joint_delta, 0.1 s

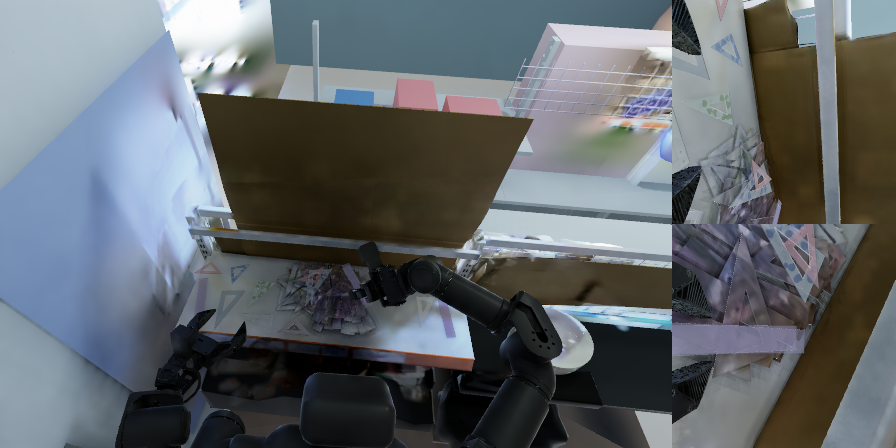R joints -99 -39 88 -99 -136 51 -50, 512 -38 53, 42 26 -87, 53 -85 0, 42. L joints 26 13 53 -160 38 61 -32, 375 325 95, 92 -28 -28, -29 -96 1, 95. Camera -62 17 1029, 65 4 -76, 10 -100 3

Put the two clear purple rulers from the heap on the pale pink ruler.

R503498501497502498500477
